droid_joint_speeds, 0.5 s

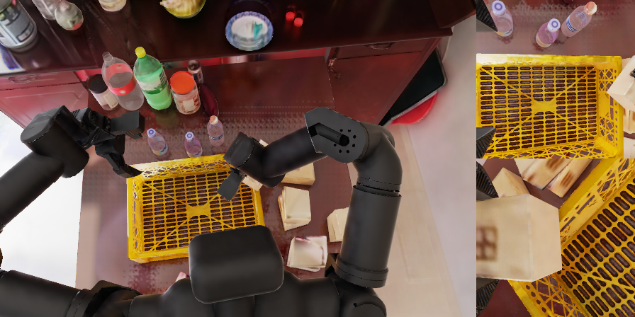R joints 55 -166 -43 -120 -28 42 44, 427 -109 204, 26 -22 -94, 67 74 0, 85. L joints 60 113 67 -114 39 39 -67, 433 238 332, 0 -34 -94, -100 0 0, 103. Camera 17 -20 1313, 37 -2 -93, -9 -100 -2

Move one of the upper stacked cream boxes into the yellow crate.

[0.02, -0.12, -0.05, 0.00, 0.49, -0.41, 0.08, 0.24, 0.00, 0.00, 0.00, 0.00, 0.00, 0.00, 0.00, 0.00]
